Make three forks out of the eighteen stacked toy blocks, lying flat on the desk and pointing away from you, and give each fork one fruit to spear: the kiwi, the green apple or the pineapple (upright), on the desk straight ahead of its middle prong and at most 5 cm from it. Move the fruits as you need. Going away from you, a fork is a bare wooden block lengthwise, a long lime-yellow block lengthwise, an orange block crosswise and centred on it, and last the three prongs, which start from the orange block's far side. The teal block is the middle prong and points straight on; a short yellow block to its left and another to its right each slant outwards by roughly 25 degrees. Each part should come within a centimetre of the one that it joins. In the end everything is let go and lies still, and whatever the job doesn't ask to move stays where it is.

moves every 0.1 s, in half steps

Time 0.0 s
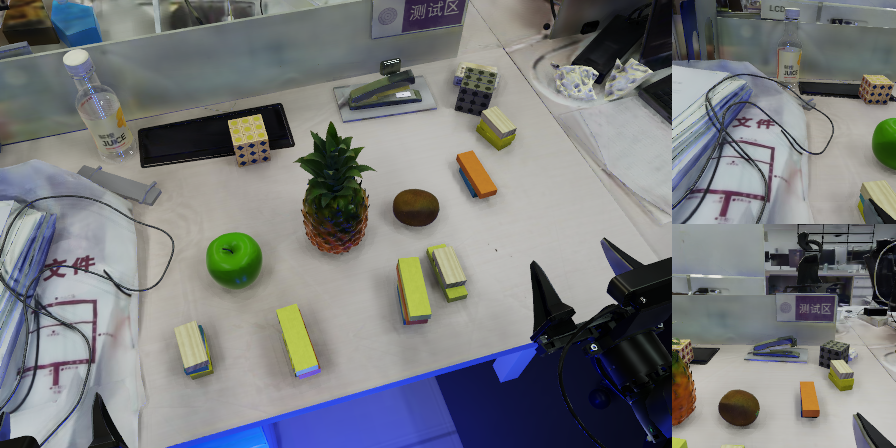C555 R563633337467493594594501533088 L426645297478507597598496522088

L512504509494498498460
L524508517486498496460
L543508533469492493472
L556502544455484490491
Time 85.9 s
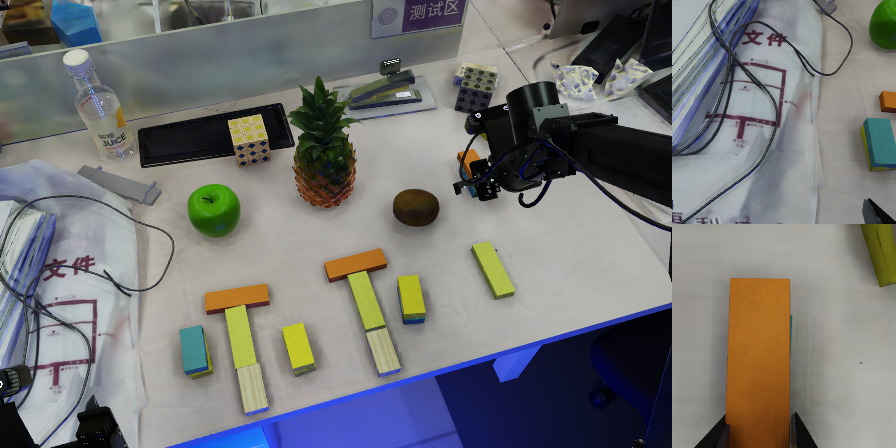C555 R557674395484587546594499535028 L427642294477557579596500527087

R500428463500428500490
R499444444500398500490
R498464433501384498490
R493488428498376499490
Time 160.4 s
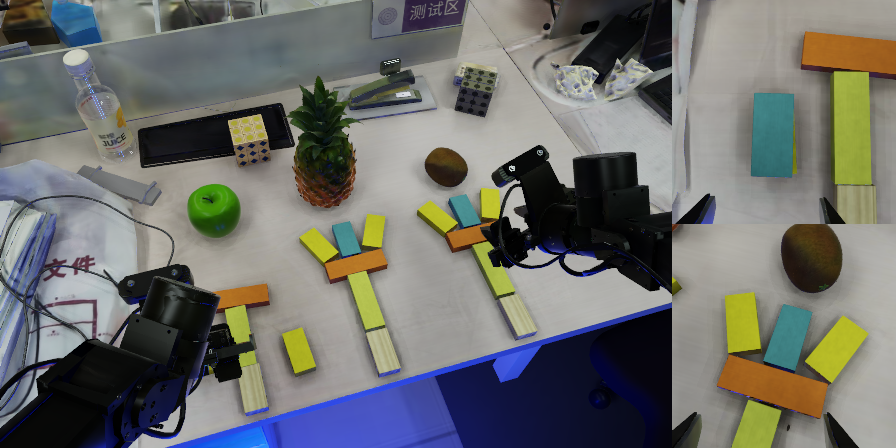C555 R557659365463569562585499552059 L454662317486586549596500526046

R597444417514532510500 L500510506
R597446417512532509500 L499502504
R587452424511526507500
R577460430507520506500
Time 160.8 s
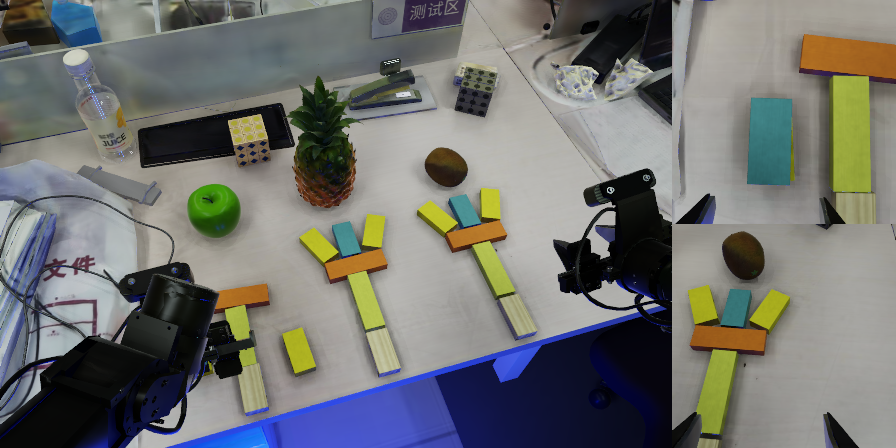C555 R576647350474560576594499533059 L454663318487586549596500527046

R560470440503514505500
R547476449501508502500
R530484465
R519486476501500502500
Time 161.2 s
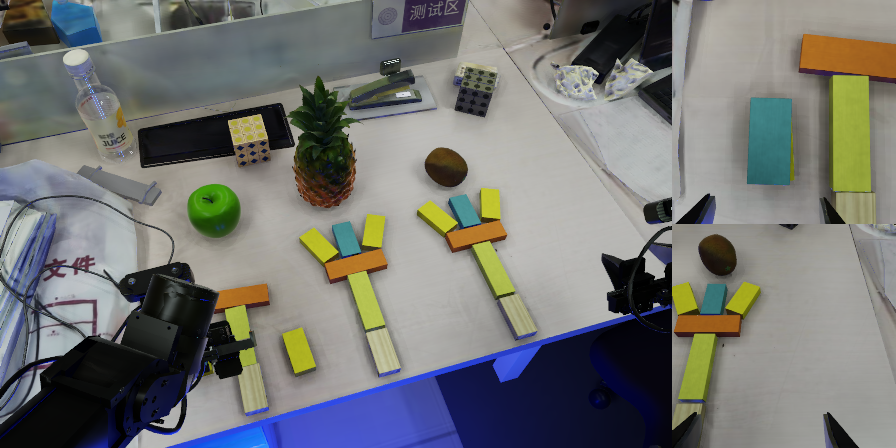C555 R585643342478557579596500527059 L454663318487586549596500526046

R508494488
R500496494
hold
hold
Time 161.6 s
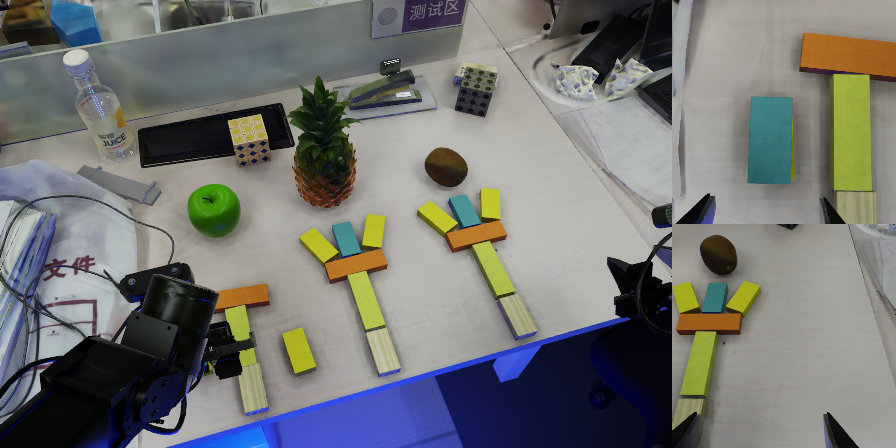C555 R586643341478557579596500527059 L454663318487586549596500526046

hold
hold
hold
hold
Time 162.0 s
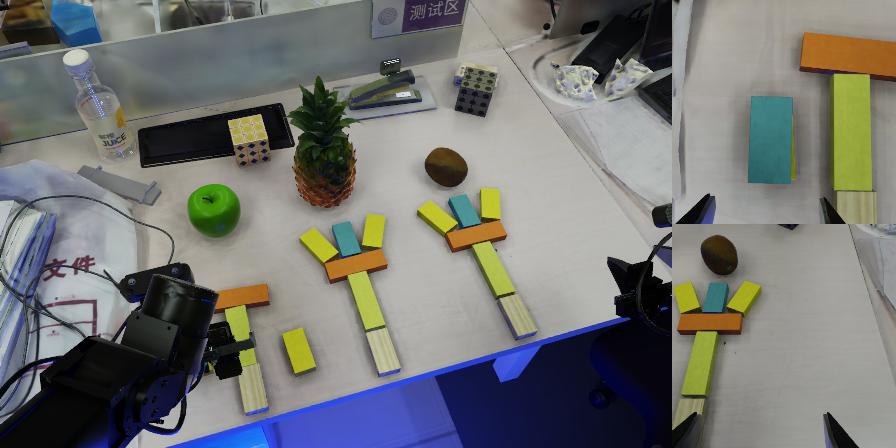C555 R586642341477557579596500527059 L454663318487586549596500526046

hold
L497516510
L495532519
L494550529
L492560535
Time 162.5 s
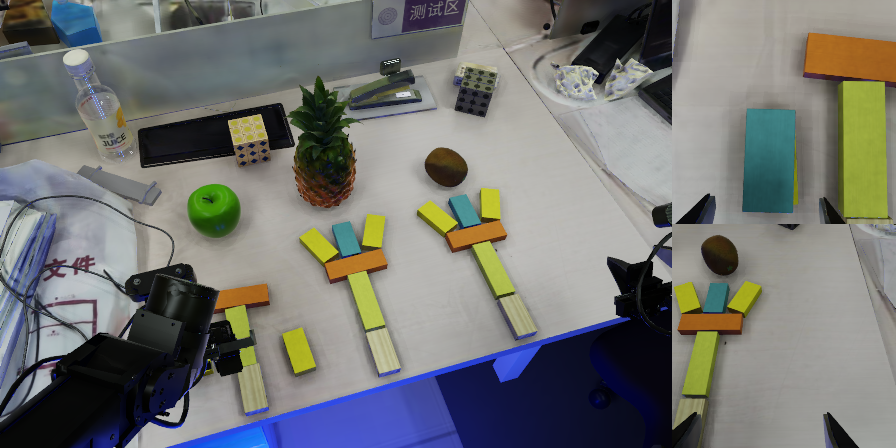C555 R586642341477557579596500527059 L453670322486587548596500527046

L495548532
L498532524
L500512515502500499494
L501506504500500500494
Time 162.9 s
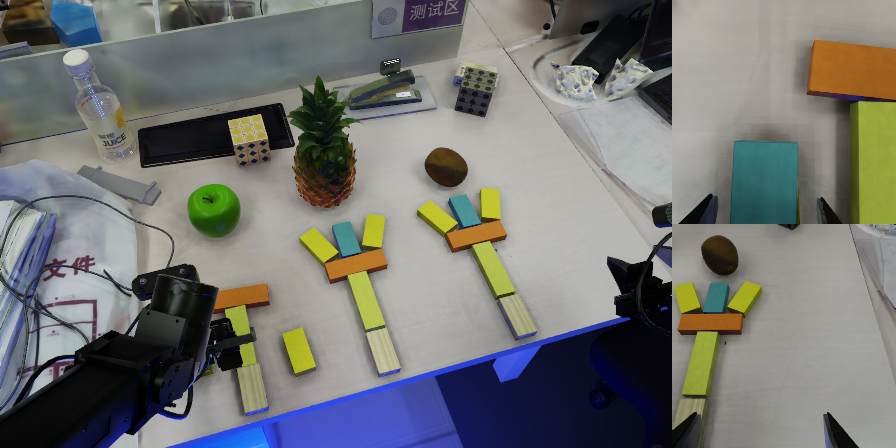C555 R586642341477557579596500527059 L452675325487587548596500527043

hold
hold
hold
hold
L500500500500500500474
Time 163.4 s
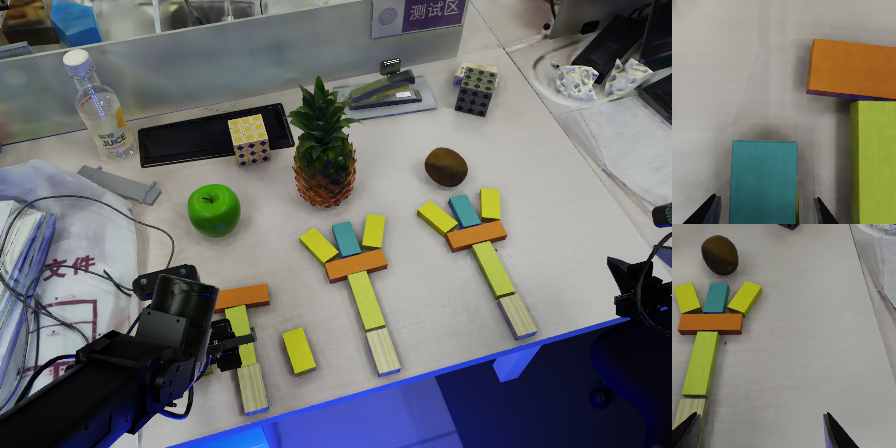C555 R586642341477557579596500527059 L452675325487587548596500526035

L500498500502500501474
L500500500502500501485
L500500500500500500487
L499498502500500500487
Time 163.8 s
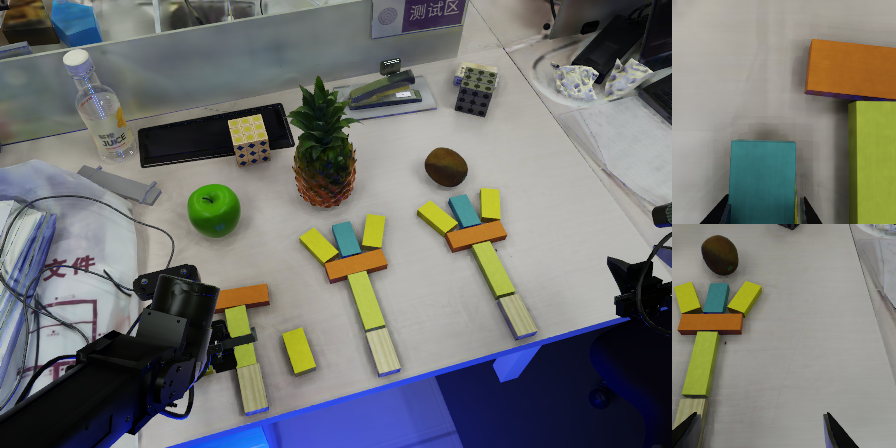C555 R586642341477557579596500527059 L453675325487587548596500526029

L500500500500500500487
L499486502
L499470502
L505464526
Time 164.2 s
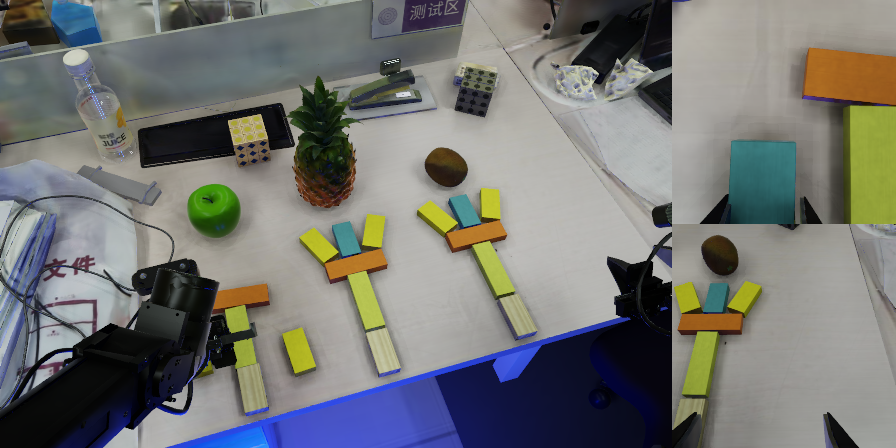C555 R586642341477557579596500527059 L453672327487587548597500526029

L512466549
L517482581
L522494601
L521502603500498500490
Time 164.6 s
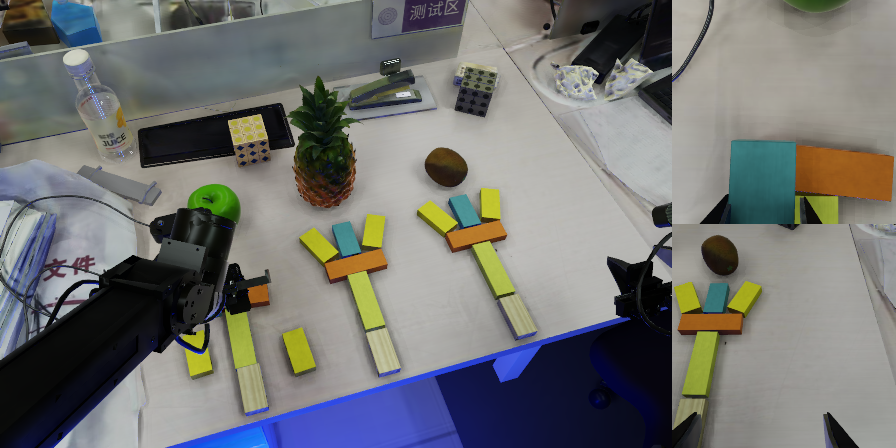C555 R586642341477557579596500527059 L457669344487586549596500526029

L520506595
L517512575
L513518559
L506532531
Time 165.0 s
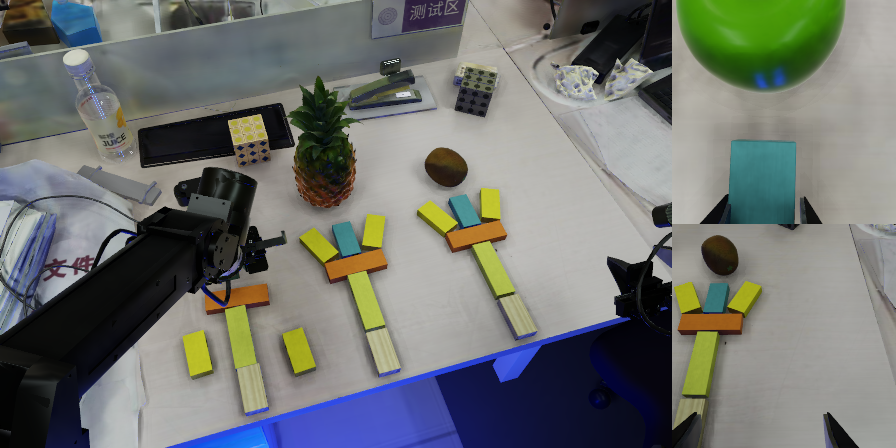C555 R586642341477557579596500527059 L460672358486586549596500527029

L501544511
L501536496
L502526492
L503510497
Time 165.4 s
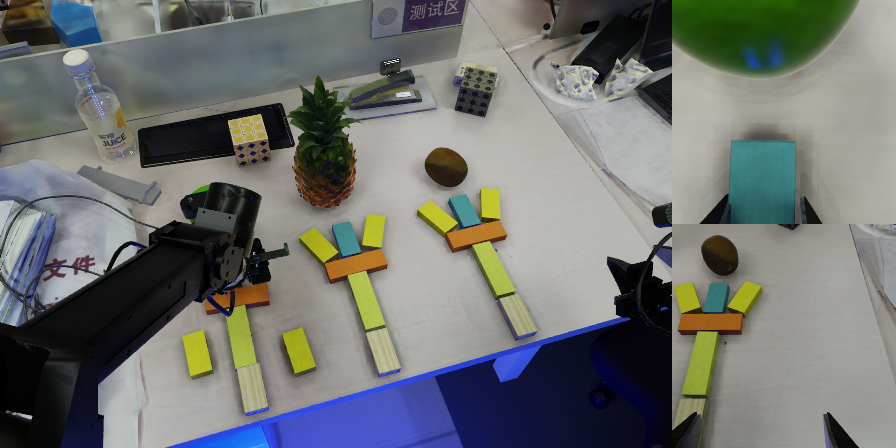C555 R586642341477557579596500527059 L460679357486587548596501527029

hold
L499496502
hold
hold
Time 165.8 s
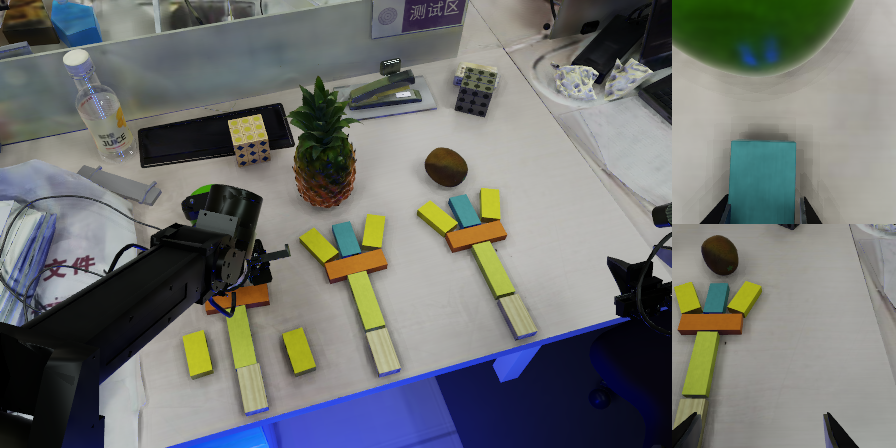C555 R586642341477557579596500527059 L461679357486587548596500527029

L500498500500498500514
L500496500500498500508
L500482492500498500505
L503468482
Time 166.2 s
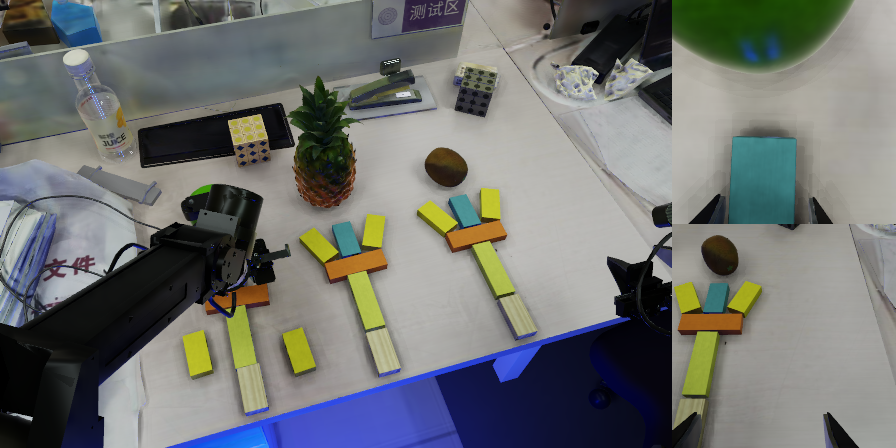C555 R586642341477557579596500527059 L461678356486587548596500527037

L501446452500498500509
L498434425500496500509
L487446395499494502505
L478460378499492502500
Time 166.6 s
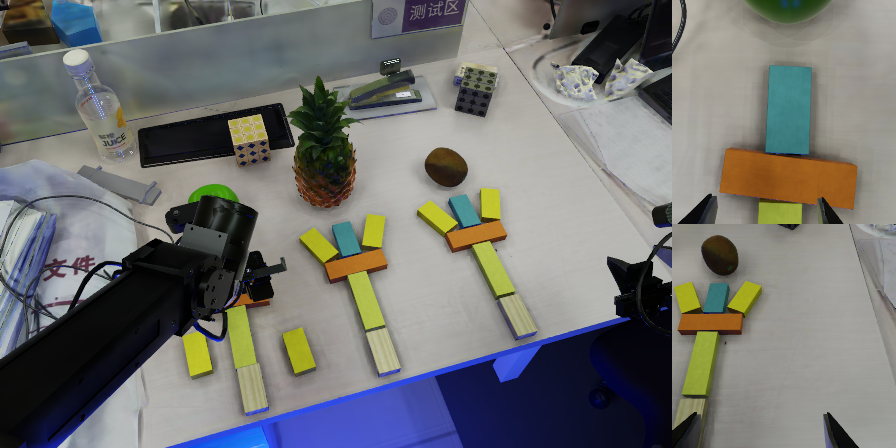C555 R586642341477557579596500527059 L460667341486587548596499529045

L474476383499492502500
L476484400499492502500
L478496421499494502500
L478506438
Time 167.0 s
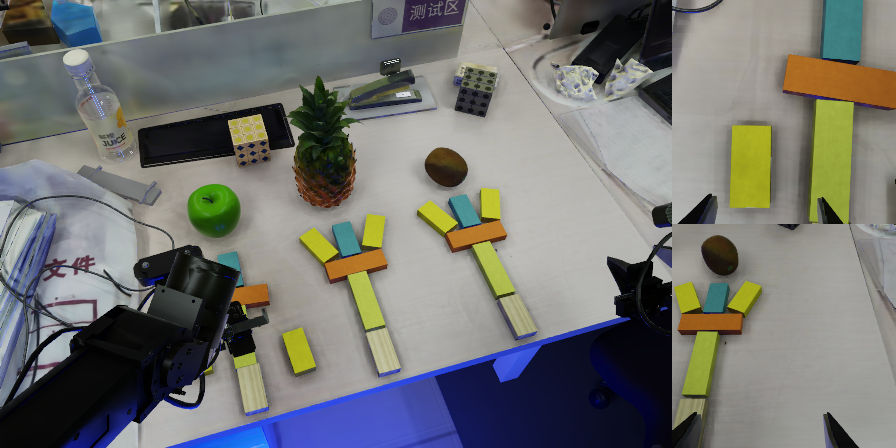C555 R586642341477557579596500527059 L457664323485587548595499532045

L481516470
L489518495
L494512507
L497506503
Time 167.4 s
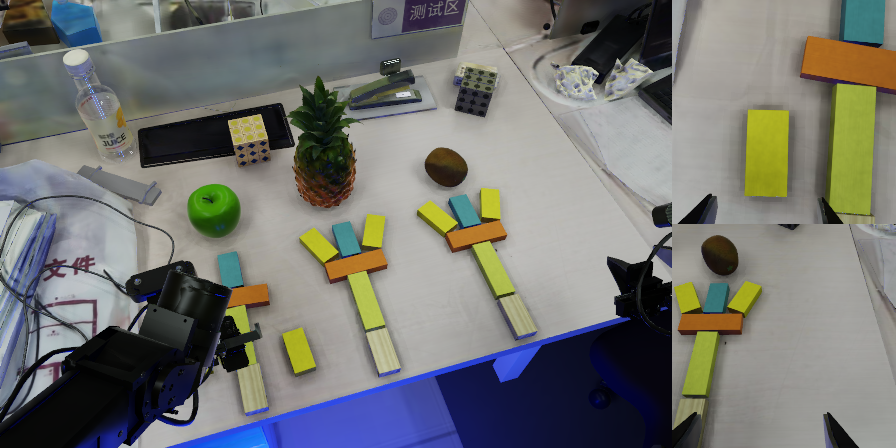C555 R586642341477557579596500527059 L455666321484586548595499533045

L496504501
L496504499
L496504499
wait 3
L493518511
L490534520
